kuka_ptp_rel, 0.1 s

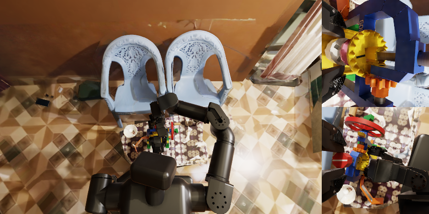R joints -97 -19 100 -88 6 -40 76, 399 16 338, -1 1 -100, -32 95 1, 32. L joints 0 16 -50 -105 41 19 62, 387 17 124, 76 6 -64, 10 -99 2, 59. Camera 35 -27 1405, 43 2 -90, 2 -100 -1

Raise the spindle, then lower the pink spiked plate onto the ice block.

R: PTP_REL {A1 0.24, A2 0.06, A3 0.05, A4 0.15, A5 0.40, A6 -0.02, A7 -0.23}
R: GRIP(0.0)
L: GRIP(17.2)
